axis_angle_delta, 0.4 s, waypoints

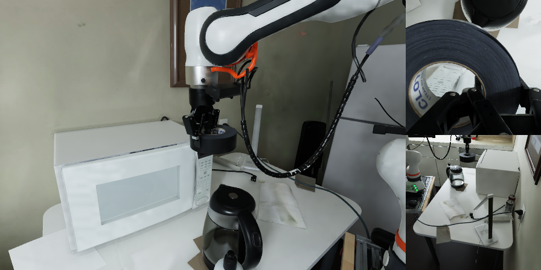R 531 93 354, -3 -5 -100, 5 100 -5, 44. Camera 191 545 551, 58 -76 -30, -79 -61 4

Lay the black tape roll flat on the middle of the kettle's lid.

position: -10.0 6.0 -5.1; rotation: 0.91 -0.38 0.14 2.8; gripper: 0.3
